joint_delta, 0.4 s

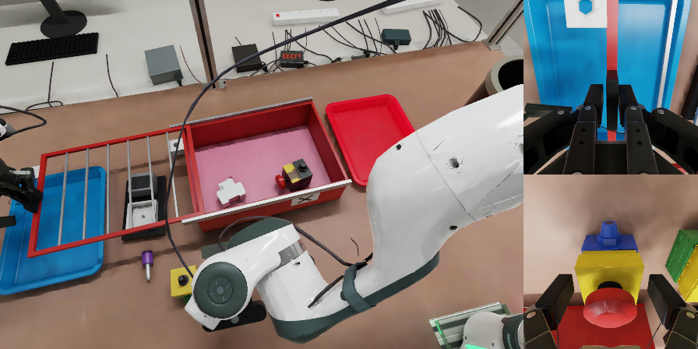R joints 27 38 42 -111 -59 133 -73, 293 39 56, 25 0 -97, 2 100 1, 82. L joints -14 11 11 -125 -5 135 -2, 555 495 149, 0 0 -100, 3 -100 0, 17. Camera 143 -7 790, 47 -10 -88, -22 -98 -1

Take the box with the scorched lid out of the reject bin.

R509451521556604357559501 L500500500500500500500499
